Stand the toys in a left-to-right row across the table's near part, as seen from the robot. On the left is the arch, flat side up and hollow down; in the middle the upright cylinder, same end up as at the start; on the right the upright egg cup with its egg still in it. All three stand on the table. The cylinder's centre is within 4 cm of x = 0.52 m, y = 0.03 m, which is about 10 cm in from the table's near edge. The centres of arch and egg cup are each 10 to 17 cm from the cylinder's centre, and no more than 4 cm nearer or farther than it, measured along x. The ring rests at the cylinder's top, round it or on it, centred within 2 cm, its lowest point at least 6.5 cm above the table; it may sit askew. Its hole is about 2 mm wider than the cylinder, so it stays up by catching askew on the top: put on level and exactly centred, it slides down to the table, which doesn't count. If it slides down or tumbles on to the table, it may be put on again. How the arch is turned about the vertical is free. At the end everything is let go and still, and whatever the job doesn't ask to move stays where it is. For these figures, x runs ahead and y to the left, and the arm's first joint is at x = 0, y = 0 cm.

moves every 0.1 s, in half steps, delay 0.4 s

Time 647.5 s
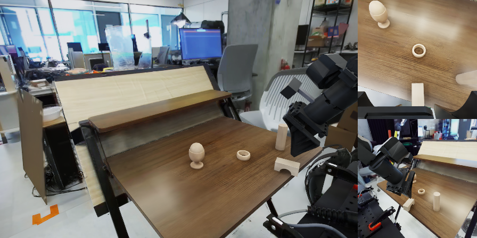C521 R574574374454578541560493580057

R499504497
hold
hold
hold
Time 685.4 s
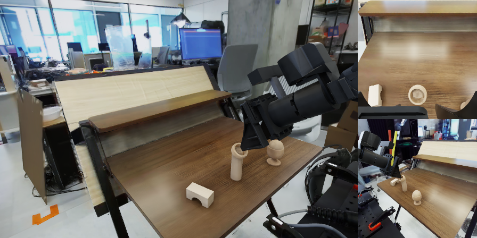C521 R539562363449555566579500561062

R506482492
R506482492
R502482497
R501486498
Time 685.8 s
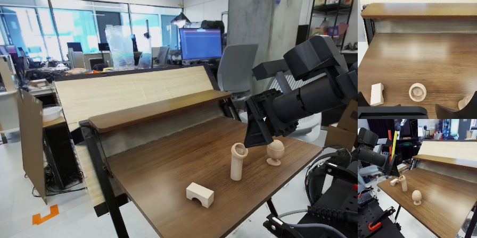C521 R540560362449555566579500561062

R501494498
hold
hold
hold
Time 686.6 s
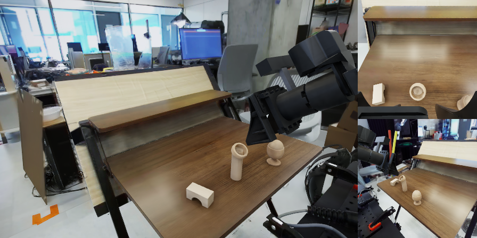C521 R541558361449554567579500561062

hold
hold
hold
hold
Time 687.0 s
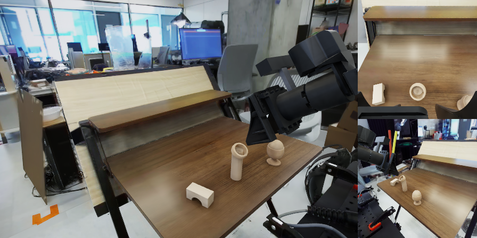C521 R541558361449554567579500561062

hold
hold
hold
hold
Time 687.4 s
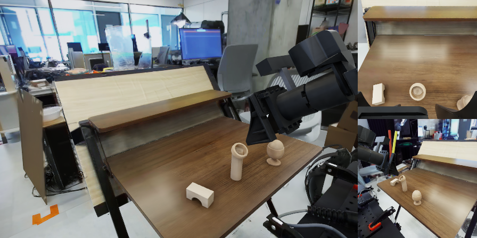C521 R541558361449554567579500561062

done
